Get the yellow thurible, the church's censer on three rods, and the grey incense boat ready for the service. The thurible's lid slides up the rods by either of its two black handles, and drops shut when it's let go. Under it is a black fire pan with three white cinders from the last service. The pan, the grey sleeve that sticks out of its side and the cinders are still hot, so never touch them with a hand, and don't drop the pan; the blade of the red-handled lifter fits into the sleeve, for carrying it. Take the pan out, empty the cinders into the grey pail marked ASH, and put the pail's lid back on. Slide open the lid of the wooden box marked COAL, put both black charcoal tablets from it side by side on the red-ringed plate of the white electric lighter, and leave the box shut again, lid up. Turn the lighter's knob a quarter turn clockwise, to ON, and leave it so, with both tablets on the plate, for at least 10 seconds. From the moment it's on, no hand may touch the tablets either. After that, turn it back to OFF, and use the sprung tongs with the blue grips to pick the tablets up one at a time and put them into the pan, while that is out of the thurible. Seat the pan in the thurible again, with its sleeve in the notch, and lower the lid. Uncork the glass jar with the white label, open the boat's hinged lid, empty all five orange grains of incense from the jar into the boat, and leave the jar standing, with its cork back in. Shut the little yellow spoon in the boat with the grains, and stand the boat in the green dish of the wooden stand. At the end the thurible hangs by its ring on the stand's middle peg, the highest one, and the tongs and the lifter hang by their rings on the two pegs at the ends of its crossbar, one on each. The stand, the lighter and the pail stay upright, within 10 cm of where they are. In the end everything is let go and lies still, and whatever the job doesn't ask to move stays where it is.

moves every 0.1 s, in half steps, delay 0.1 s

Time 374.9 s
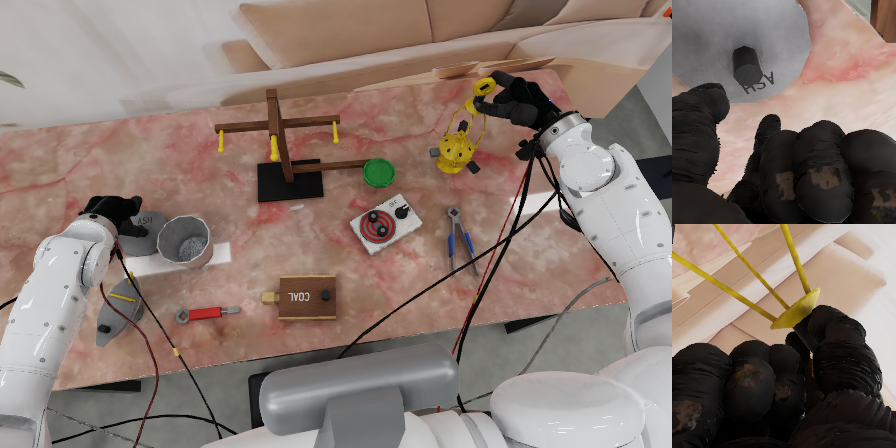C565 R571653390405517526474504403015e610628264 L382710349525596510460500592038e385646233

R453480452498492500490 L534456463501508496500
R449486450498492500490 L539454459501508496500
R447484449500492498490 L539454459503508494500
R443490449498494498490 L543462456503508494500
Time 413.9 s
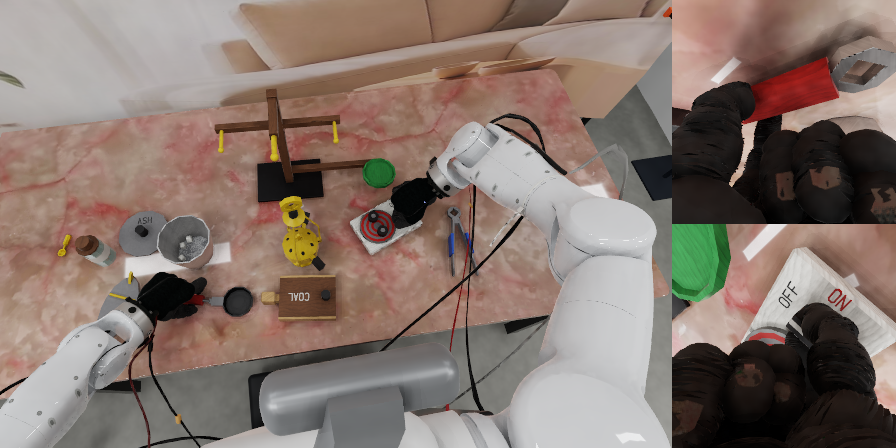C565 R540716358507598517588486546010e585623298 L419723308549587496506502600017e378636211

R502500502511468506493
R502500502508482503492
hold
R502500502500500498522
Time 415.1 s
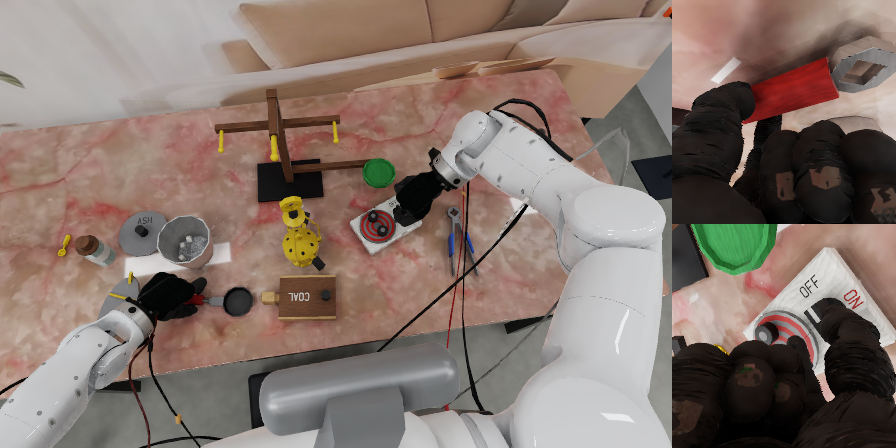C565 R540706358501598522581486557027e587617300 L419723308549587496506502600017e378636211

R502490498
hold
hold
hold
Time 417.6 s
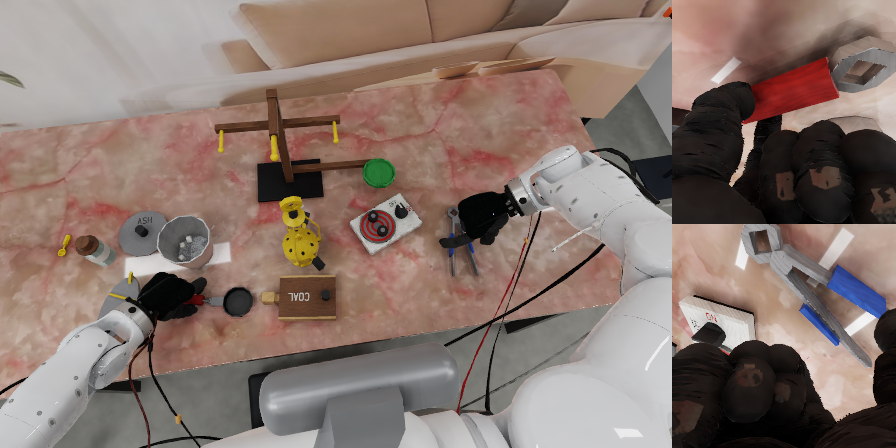C565 R574712341502599483600499504068e602616286 L419723308549587496506502600017e378636211

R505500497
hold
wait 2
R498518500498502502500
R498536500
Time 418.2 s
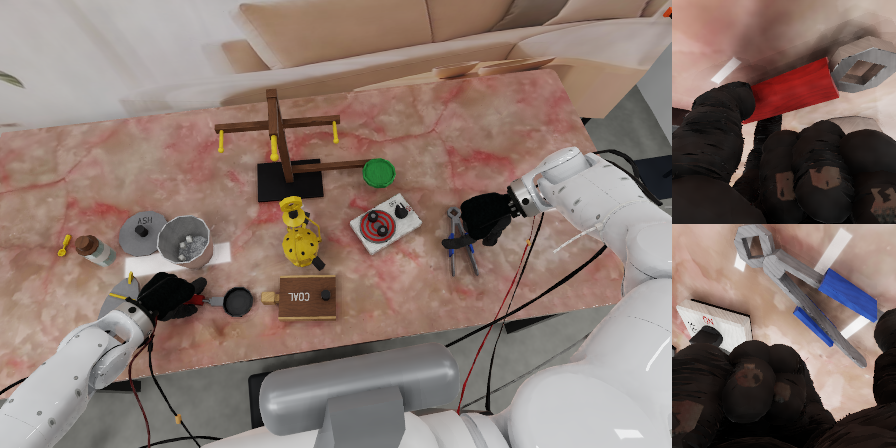C565 R574713341501598483600500503068e601618287 L419723308549587496506502600017e378636211

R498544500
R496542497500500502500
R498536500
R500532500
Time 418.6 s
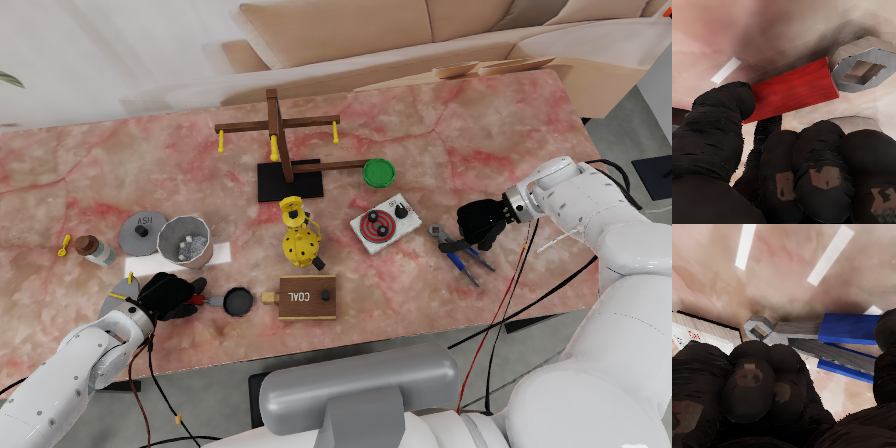C565 R574721341500598482600501503068e597623289 L419723308549587496506502600017e378636211

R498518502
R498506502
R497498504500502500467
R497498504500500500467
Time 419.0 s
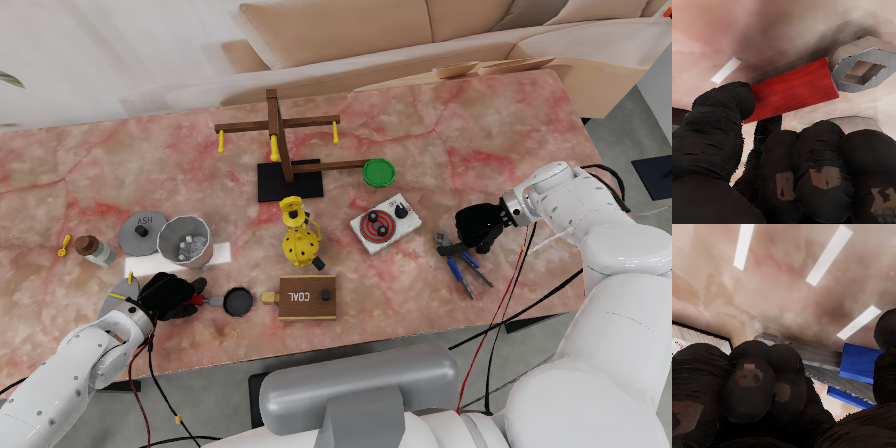C565 R574724341500598482600500502049e595625290 L419723308549587496506502600017e378636211

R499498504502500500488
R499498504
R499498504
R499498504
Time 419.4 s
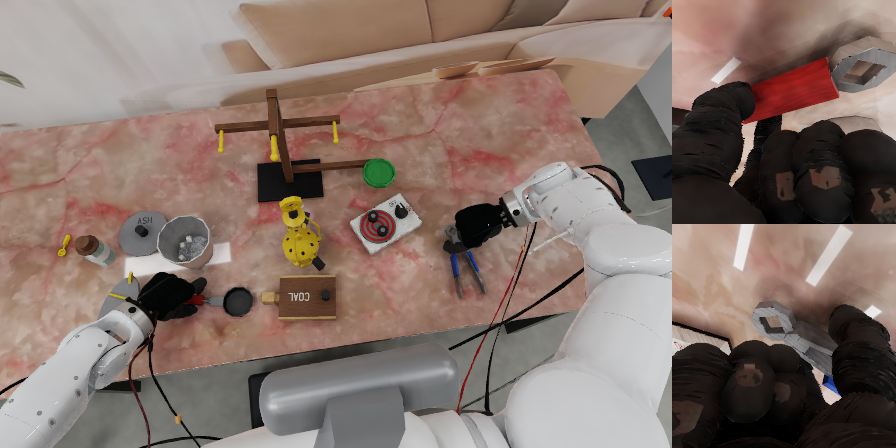C565 R574724340500598482600500502035e595625289 L419723308549587496506502600017e378636211

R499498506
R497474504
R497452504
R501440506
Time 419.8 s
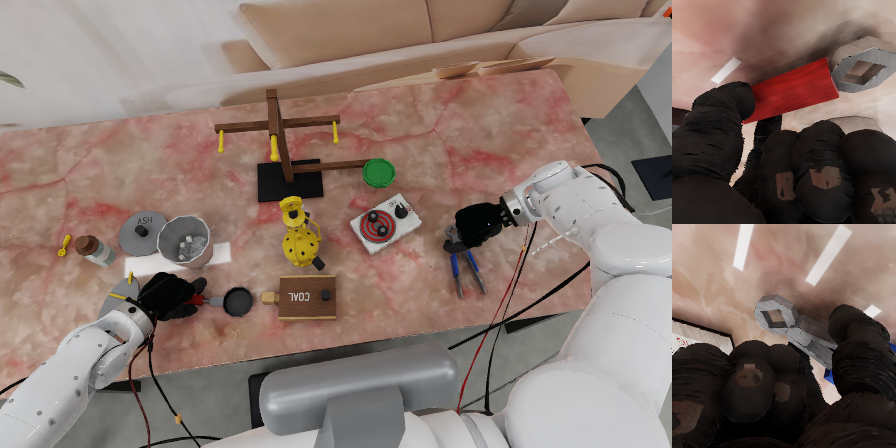C565 R574720340500598481600500502035e598622288 L419723308549587496506502600017e378636211

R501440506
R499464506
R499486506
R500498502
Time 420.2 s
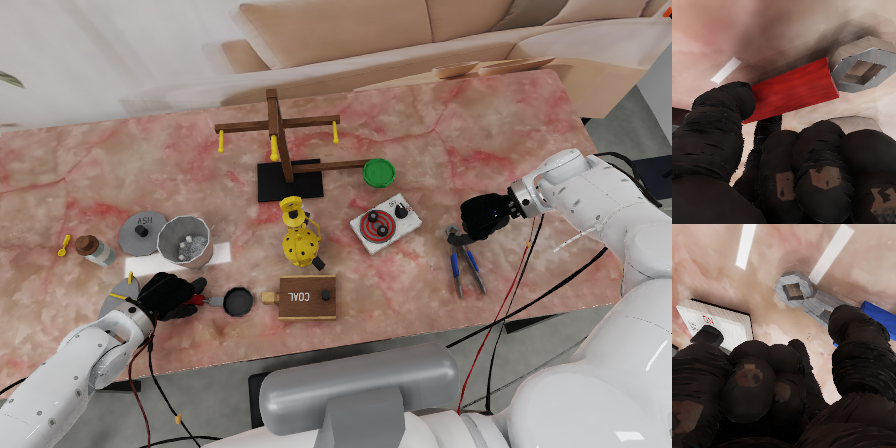C565 R574712341500598482600500502035e602617286 L419723308549587496506502600017e378636211

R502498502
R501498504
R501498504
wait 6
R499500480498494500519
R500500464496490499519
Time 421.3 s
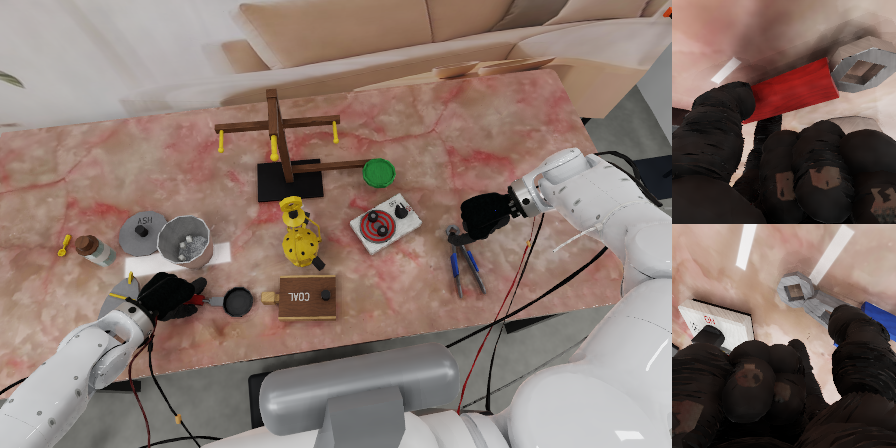C565 R574712339501598481600500505048e603616285 L419723308549587496506502600017e378636211

R500500462494490499508
R499500478496494499500
R499500482498494500518
R501500480498494500518
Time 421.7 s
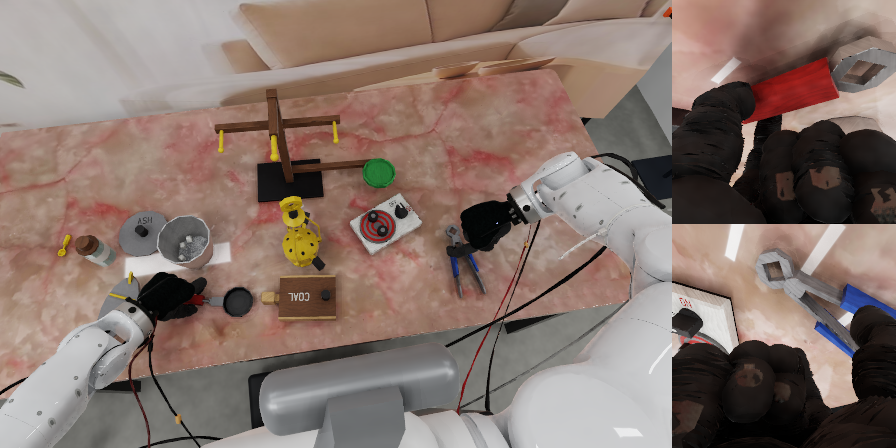C565 R574712334503598479599500510065e604615284 L419723308549587496506502600017e378636211

R501500480498494500508
R501500482
R500500484498496500500
R500500484
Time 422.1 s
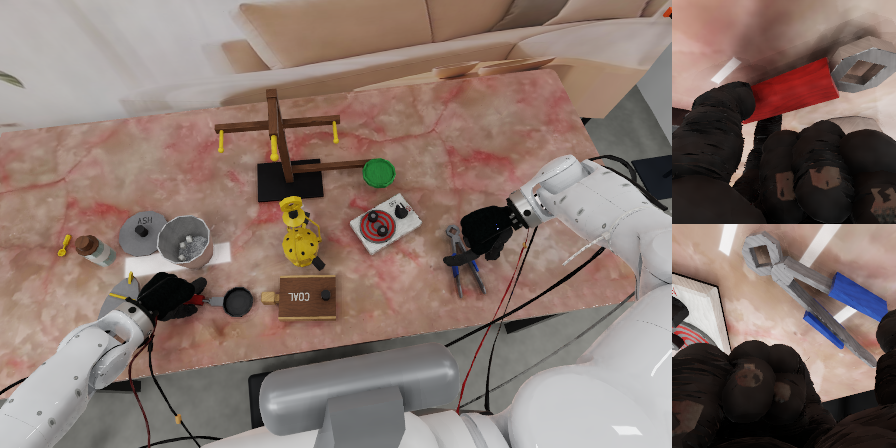C565 R574712330503598478599500514070e605614283 L419723308549587496506502600017e378636211

R500500484498496500500
R502500488
R501500496
hold
